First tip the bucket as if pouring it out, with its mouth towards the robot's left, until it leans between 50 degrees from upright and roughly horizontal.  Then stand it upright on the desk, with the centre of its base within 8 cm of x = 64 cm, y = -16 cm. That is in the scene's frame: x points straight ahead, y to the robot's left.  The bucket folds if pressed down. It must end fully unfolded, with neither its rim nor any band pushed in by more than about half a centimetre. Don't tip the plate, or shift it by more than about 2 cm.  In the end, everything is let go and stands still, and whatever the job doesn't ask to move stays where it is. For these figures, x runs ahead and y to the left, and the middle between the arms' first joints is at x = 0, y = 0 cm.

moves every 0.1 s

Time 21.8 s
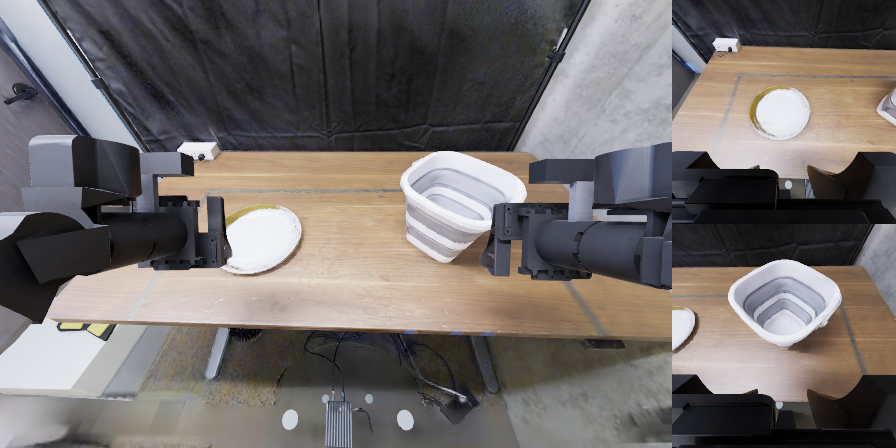C547 R570587306500571570600502498074 L445584311501569572600499498074

R502492504501504501500
R504485507501508502500
R508477515502515503500
R512480519500521504500
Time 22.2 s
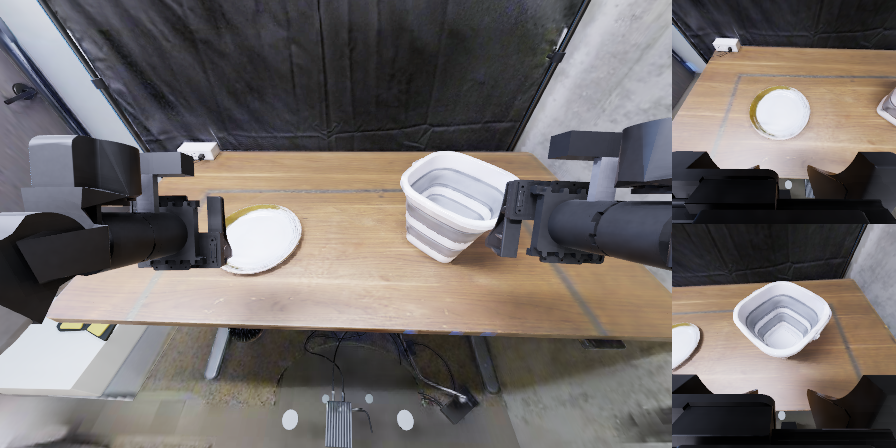C547 R571577311504564576600505491074 L445584311501569572600499498074

R516493521496525505500
R517504521494527505500
R518512521494528505500
R519515522495528505500
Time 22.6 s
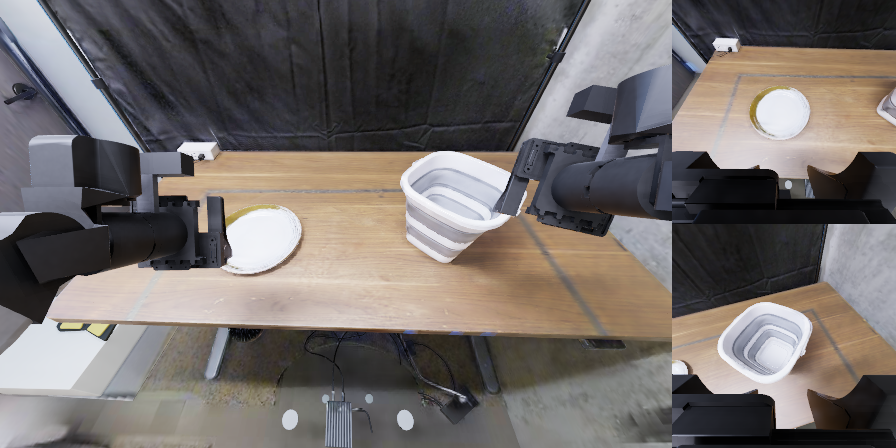C547 R575572319517563576595509471074 L445584311501569572600499498074

R519518523497528505500
R518519523497526504500
R514518516497521503500
R512517514498518502500
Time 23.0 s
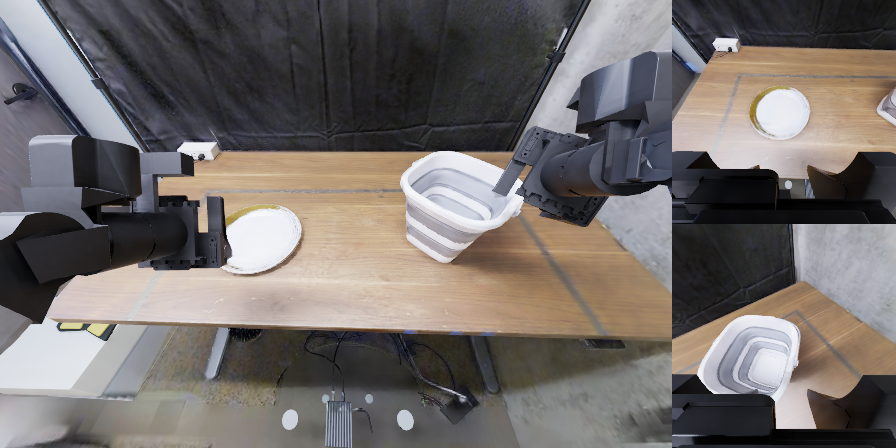C547 R581574328533563571584514448074 L445584311501569572600499498074

R510517511498516502500
R508517512498515501500
R507517512498513501500
R505517510497511501500
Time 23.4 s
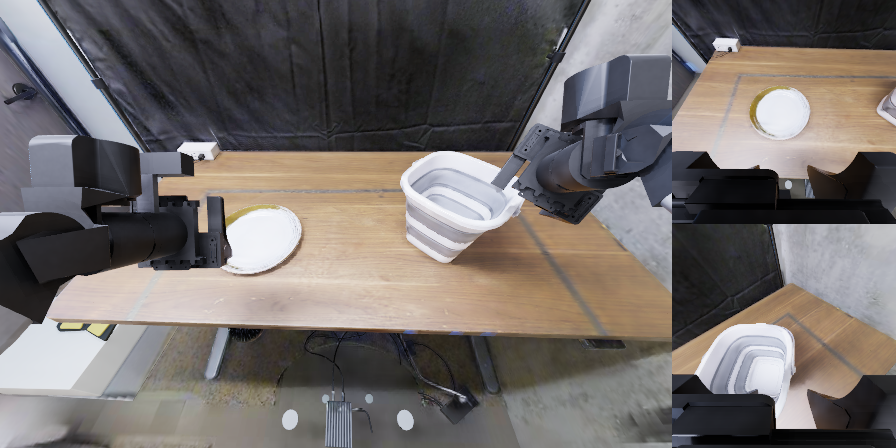C547 R583575331541562567577517438074 L445584311501569572600499498074

R505516509498510501500
R504516508498510501500
R504517508497510500500
R503517508497509500500
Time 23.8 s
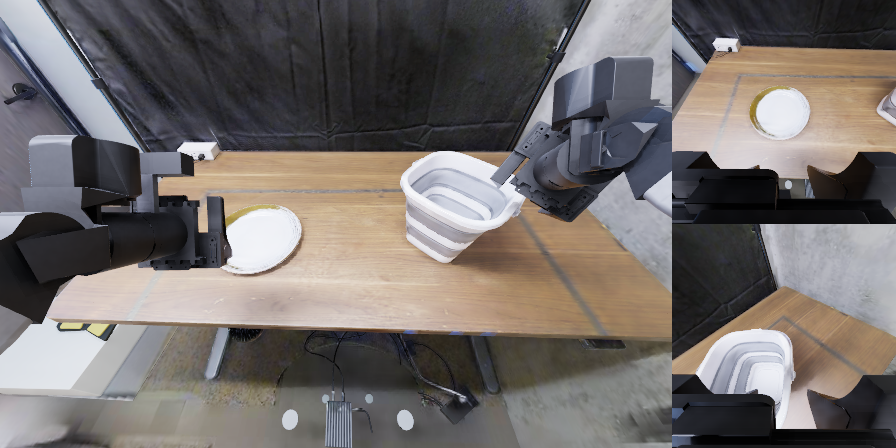C547 R585575334546561565571519432074 L445584311501569572600499498074

R501517505497506500500
R500516502496504500500
R500515501496503500500
R499516501495502500500
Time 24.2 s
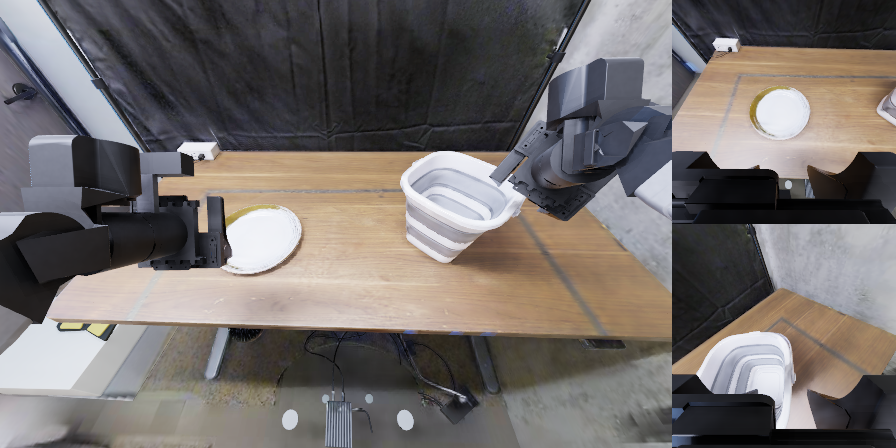C547 R585576335548560564569519430074 L445584311501569572600499498074

R499516501495502500500
R499516501495502500500
R499516501495502500500
R499516501495501500500
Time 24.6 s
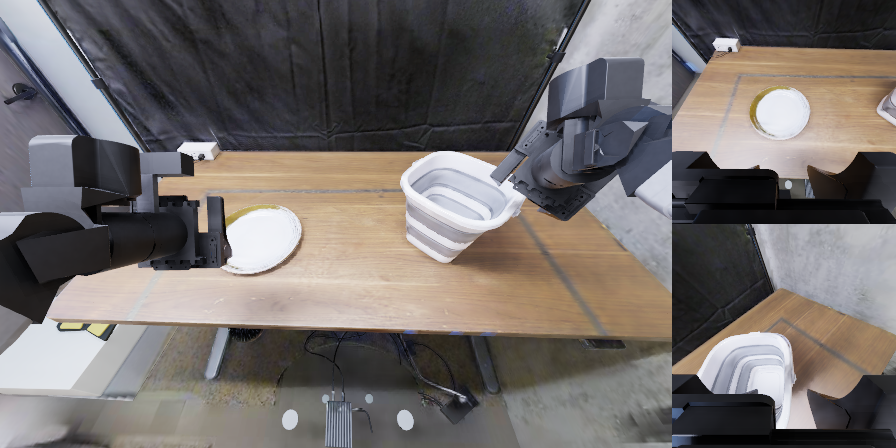C547 R585575335548560564569520430074 L445584311501569572600499498074

R499516501495501499500
R499516501495501499500
R499516501495501499500
R499517501495501500500
R498517501495501500500
R498515500495501500500
R498513500496501500500
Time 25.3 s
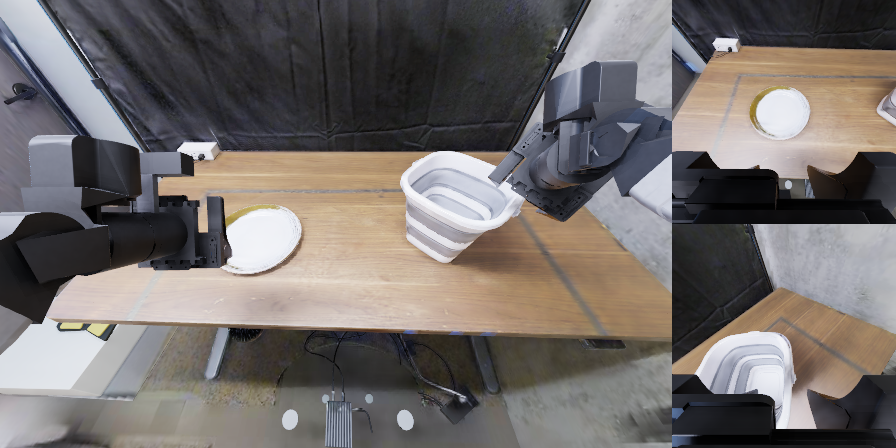C547 R585577335548560563568519430074 L445584311501569572600499498074

R499512499496501500500
R499512499496501500500
R499512499496501500500
R499512499496501500500
R499512499496501500500
R499512499496501500500
R499509498496500500500
R500506498
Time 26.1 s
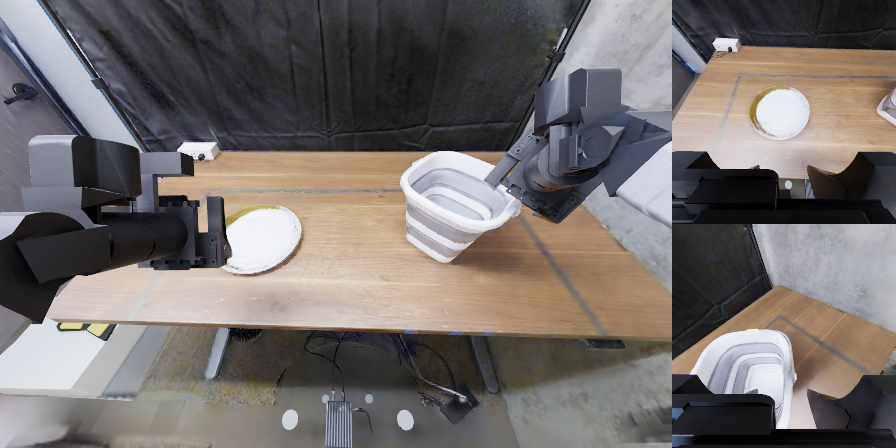C547 R585579336549562562568518429074 L445584311501569572600499498074

R500503497
R500502498
R500502498
R500501498
R506508503499500499500
R511514508500500499500
R516523513501501498500
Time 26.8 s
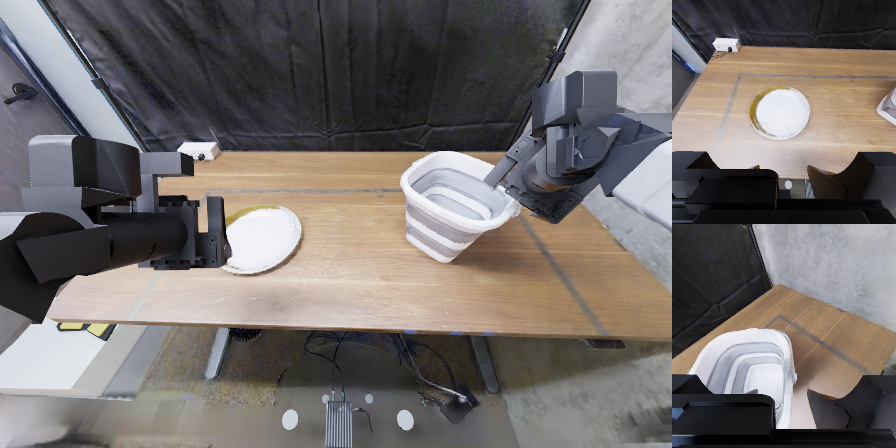C547 R585580336549562562568518429074 L445584311501569572600499498074

R518529516
R520531515500500497500
R518524513
R514518511502499498500
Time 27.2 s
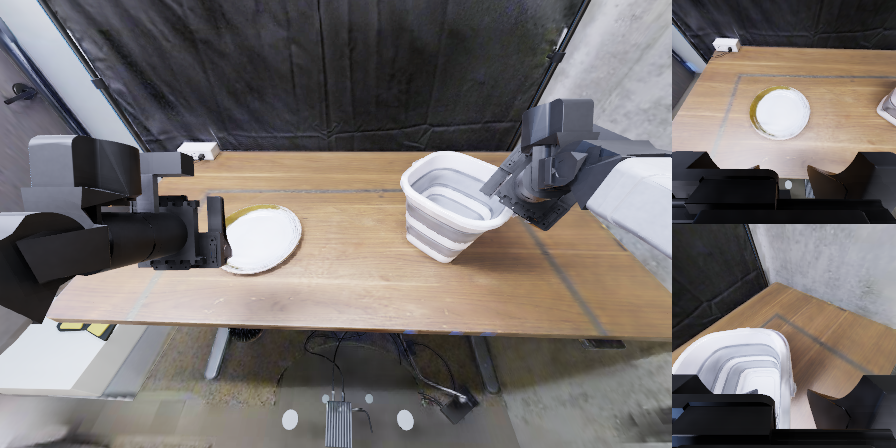C547 R589588340551561561567516428074 L445584311501569572600499498074

R512514510503499498500
R511514508
R510515507
R510514505
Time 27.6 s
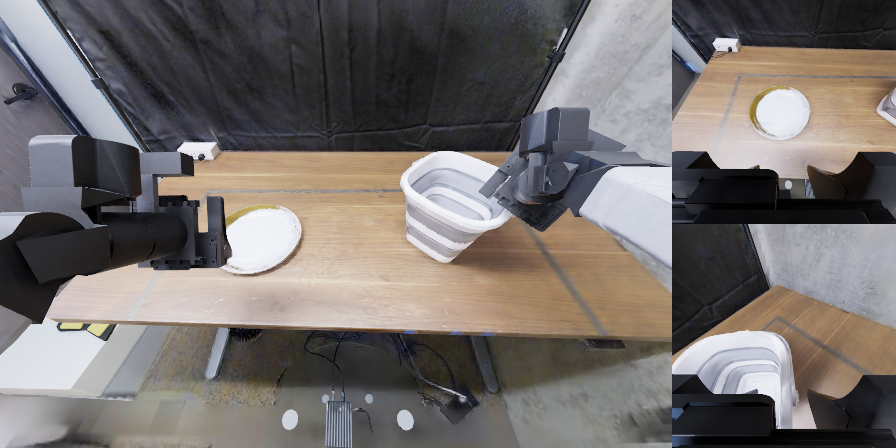C547 R591590342551559562567517428074 L445584311501569572600499498074

R509515504
R509516503
R509517503
R508516502
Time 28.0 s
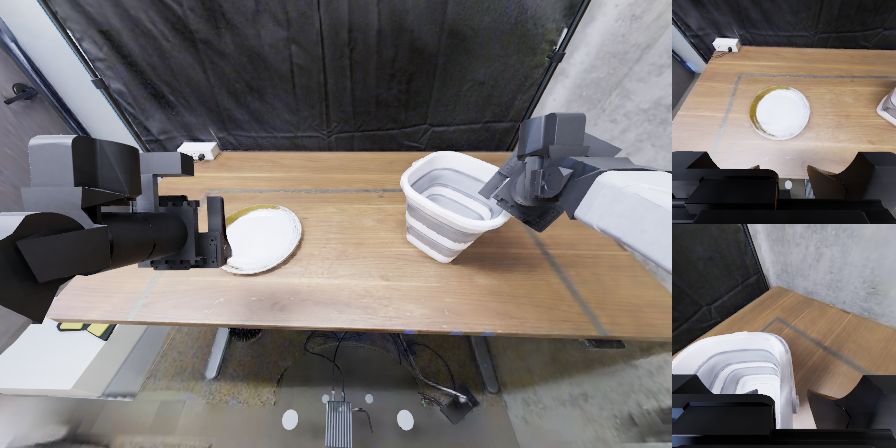C547 R592592343552558562567517428074 L445584311501569572600499498074

R507514501
R505511500
R505510500
R505510499
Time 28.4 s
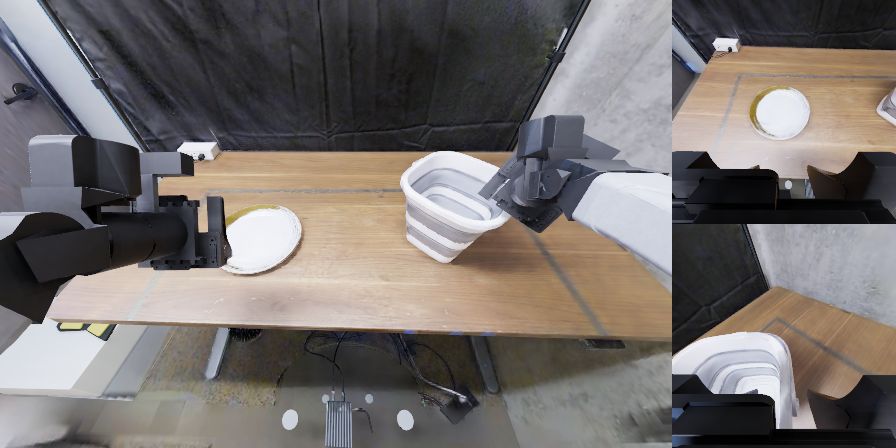C547 R592593344552558563567517428074 L445584311501569572600499498074

R505511499
R505511499
R505511499
R505511498
R505511498
R505511498
R505511499
R505510499
R503509499
R501507500
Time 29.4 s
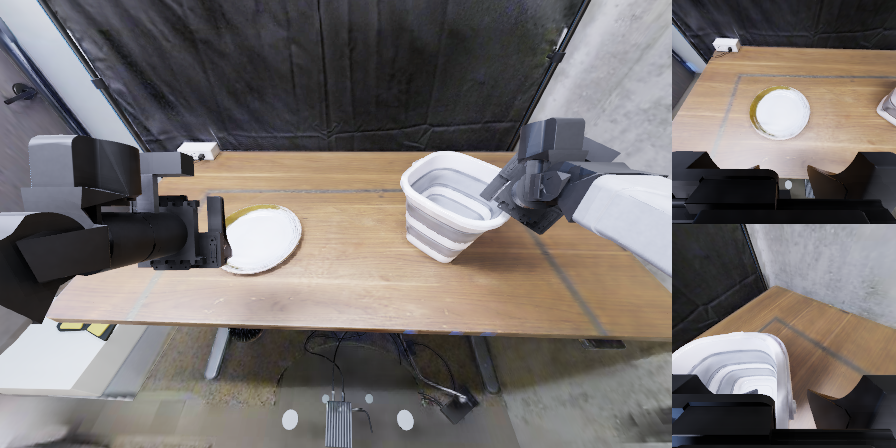C547 R593594343553558562567517428074 L445584311501569572600499498074

R501507500
R501507500
R501507500
R501507500
R501507500
R501505500
R500503500
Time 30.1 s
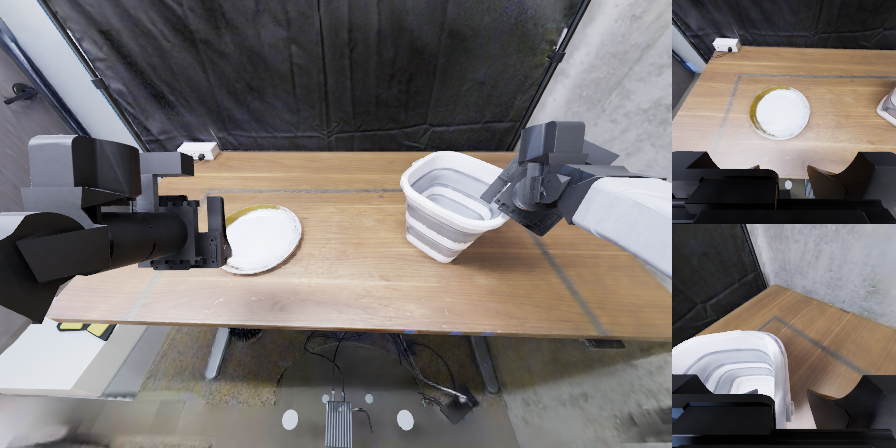C547 R594595343552559562567516428074 L445584311501569572600499498074

hold
hold
hold
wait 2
R500500500500500500460
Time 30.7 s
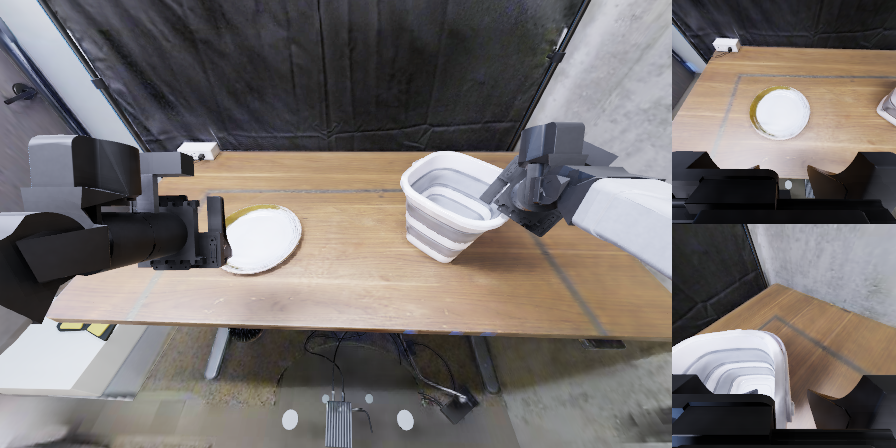C547 R594595343552559562568516428067 L445584311501569572600499498074

R500500500501500500460
R500500500501500500460
R500499500500500500463
R500497500500500500480
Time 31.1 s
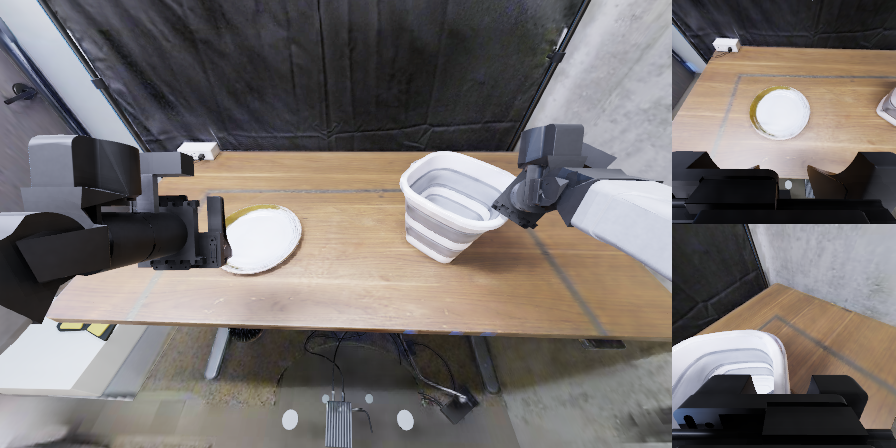C547 R594596343551559563568517429020 L445584311501569572600499498074

R500498499500500500481
R500498499500500500481
R500498499500500500481
R500498499
R500497499
R500497499
R500498499
R500498499
R500498499
R500498499
R500498499
R500498499
R500498499
R500498500
R500498500
R500498500
R500498500
R500498499
R500498500
R500498500
R500498500
R500498500
R500498500
R500498499
R500498499
hold
R500498500
R500498500
R500486499
R500474499
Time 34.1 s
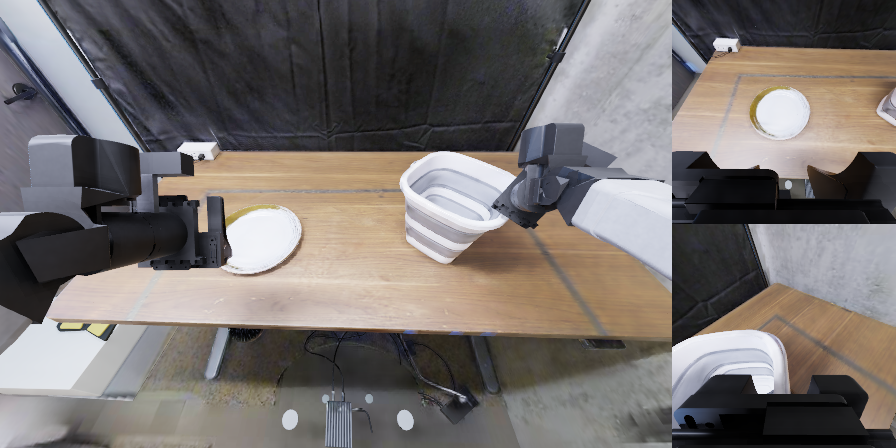C547 R594595343551560562568515429020 L445584311501569572600499498074

R499453500497498496490
R499436503496496493490
R497431506496492489490
R496432505497490487490
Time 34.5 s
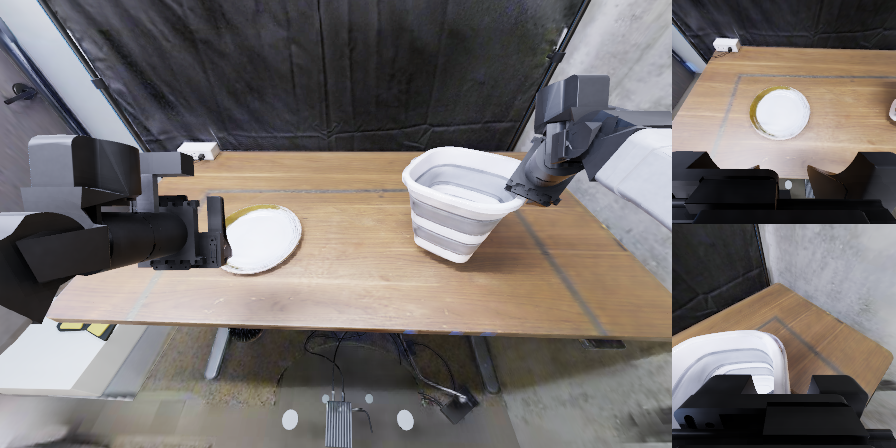C547 R594581342551563559574503433020 L445584311501569572600499498074

R494446502495488485490
R492459500492487483490
R492469500491486482490
R493471500491486481490
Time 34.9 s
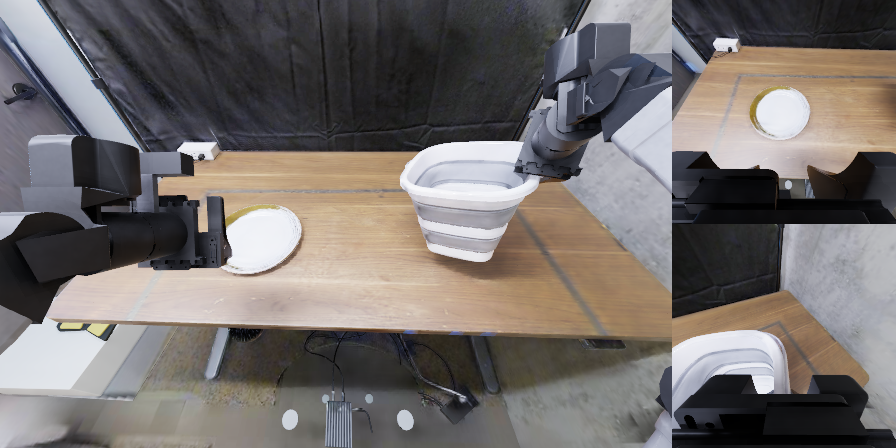C547 R592571341550563559583484447020 L445584311501569572600499498074

R495468501494487481490
R496464503496487480490
R496462504499487479490
R496462504499486479490
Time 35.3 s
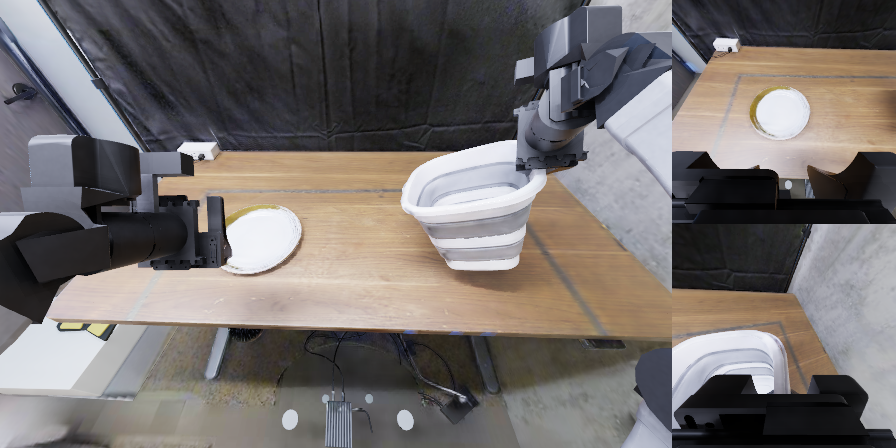C547 R591567340550562560586464464020 L445584311501569572600499498074

R496465504500486478490
R497463504502486478490
R497462504504486477490
R497460502506486477490
